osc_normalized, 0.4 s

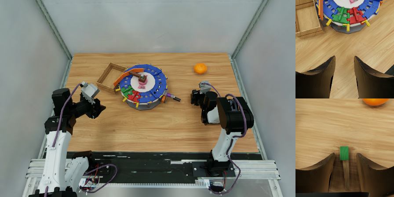R 425 -267 18, 93 18 -33, 19 -98 0, 47. L 245 238 214, 68 -56 -47, -64 -77 0, 39. Camera -142 -3 941, 50 2 -86, 2 -100 -2

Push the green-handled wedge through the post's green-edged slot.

[0.002, -0.007, 0.000, 0.000, 0.000, 0.000, -0.07, 0.000, 0.000, 0.000, 0.000, 0.000, 0.000, 0.09]
